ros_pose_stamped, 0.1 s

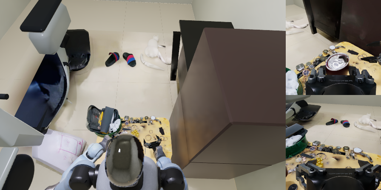R 379 -129 491, 82 30 -48, 34 -94 -2, 103. L 355 64 569, 59 -57 -57, -68 -73 1, 54. Camera -126 -49 1849, 56 -1 -83, 3 -100 3
right_pose: {position: {x: 0.3792, y: -0.1294, z: 0.4909}, orientation: {x: -0.850, y: -0.142, z: -0.498, w: 0.096}}
right_gripper: {position: 0.1034}
left_pose: {position: {x: 0.3549, y: 0.0639, z: 0.5694}, orientation: {x: 0.825, y: -0.323, z: 0.429, w: 0.176}}
left_gripper: {position: 0.0543}

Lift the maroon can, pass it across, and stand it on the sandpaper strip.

right_pose: {position: {x: 0.3645, y: -0.0933, z: 0.5004}, orientation: {x: -0.824, y: -0.187, z: -0.520, w: 0.129}}
left_pose: {position: {x: 0.3959, y: 0.0198, z: 0.5719}, orientation: {x: 0.809, y: -0.353, z: 0.431, w: 0.190}}
left_gripper: {position: 0.0439}
